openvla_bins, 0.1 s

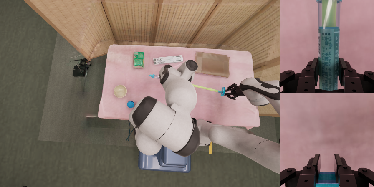R 720 -7 943, -24 10 97, -22 96 -15, 20. L 282 -109 932, 0 14 99, -23 96 -14, 25. Camera 1023, 0 -14 -99

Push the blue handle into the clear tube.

119 126 128 128 128 128 61 126 128 128 128 128 127 0
